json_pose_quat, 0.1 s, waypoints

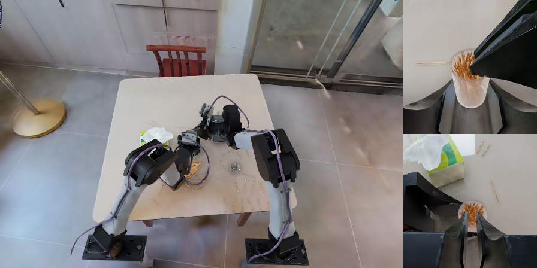R 459 21 77, 26 94 -23, 96 -27 -3, 12. L 461 34 26, 99 -13 1, -13 -99 -1, 41. Camera -101 -18 869, 57 1 -82, 2 -100 1
{"right": {"position": [0.459, 0.021, 0.077], "rotation": [0.385, -0.631, -0.464, -0.488], "gripper": 0.012}, "left": {"position": [0.461, 0.034, 0.026], "rotation": [0.042, 0.703, -0.051, 0.708], "gripper": 0.041}}

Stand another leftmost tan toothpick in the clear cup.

{"right": {"position": [0.437, -0.022, 0.100], "rotation": [0.384, -0.626, -0.467, -0.492], "gripper": 0.013}, "left": {"rotation": [0.043, 0.704, -0.052, 0.707], "gripper": 0.033}}
